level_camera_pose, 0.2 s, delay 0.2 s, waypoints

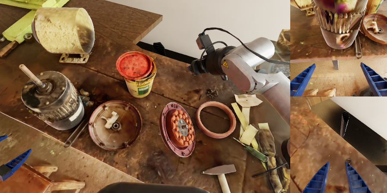R 211 558 483, -22 76 61, 93 -1 35, 36. L -418 542 135, 36 57 74, 90 -2 -43, 102. Camera 659, 0 86 51, 100 0 0
R553639371478576561593499535036 L395635284536557574590498457102

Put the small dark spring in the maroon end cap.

R563650377480575563595500531036
